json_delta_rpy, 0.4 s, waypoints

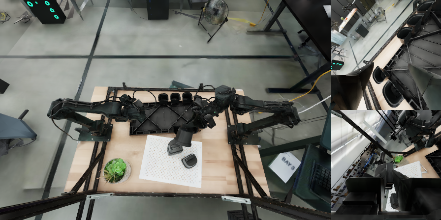R -57 -74 377, -49 85 -20, 62 18 -76, 11. L 134 198 196, 73 -21 -65, -60 -65 -46, 79. Camera -257 21 941, 43 1 -90, 2 -100 0

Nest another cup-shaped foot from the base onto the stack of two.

{"right": {"position": {"x": -77.2, "y": -26.5, "z": -3.5}, "rotation": {"roll": -4.4, "pitch": -27.6, "yaw": 14.2}, "grip": 0.00}, "left": {"position": {"x": 38.5, "y": 56.1, "z": -45.6}, "rotation": {"roll": -0.8, "pitch": 26.6, "yaw": 29.7}, "grip": 1.00}}
